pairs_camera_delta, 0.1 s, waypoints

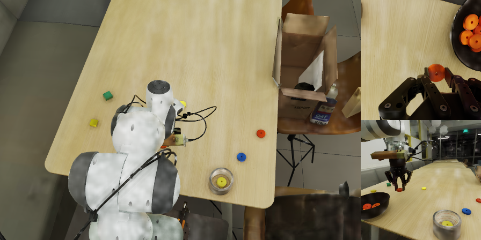R -67 89 1353, -1 56 83, -100 1 -2, 36. Camera 1297, 0 -52 -85

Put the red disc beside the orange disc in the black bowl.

position x=-62 y=+44 z=-36 rotation rx=+2.6 ry=-0.4 rz=-1.7 grip=-36
